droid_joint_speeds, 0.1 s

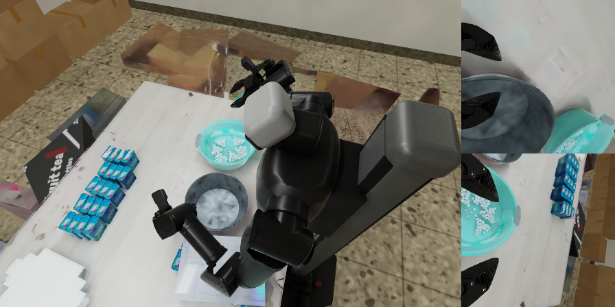R joints 11 -23 -43 -137 24 69 87, 363 -451 330, 70 26 -67, 34 -94 0, 92. L joints -15 12 -23 -97 -24 71 -70, 395 47 78, 3 -61 -79, -72 -56 41, 55. Camera 51 429 1182, 19 -55 -81, -94 -33 0

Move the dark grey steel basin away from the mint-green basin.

[0.00, 0.00, 0.00, 0.00, 0.00, 0.00, 0.00, 0.00, -0.06, 0.05, -0.08, 0.09, 0.25, -0.03, 0.24, 0.42]
